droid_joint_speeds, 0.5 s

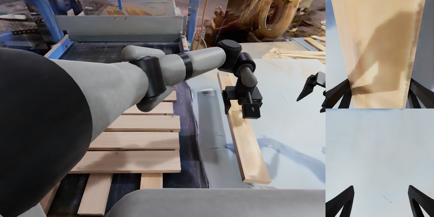R joints -68 74 -65 -72 -35 -60 -41, 450 -432 138, 15 7 -99, 57 81 15, 70. L joints -60 -14 -59 -56 -37 -39 -81, 469 -208 80, -2 -7 -100, 10 99 -7, 67. Torso joints 709. Base. Camera 64 60 505, 70 0 -71, 0 -100 0

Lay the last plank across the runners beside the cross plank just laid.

[0.00, 0.00, 0.00, 0.00, 0.00, 0.00, 0.00, 0.22, -0.12, 0.65, -0.34, -0.93, 0.34, 0.66, 0.04, 0.71, 0.000, 0.000, 0.000, -0.003]
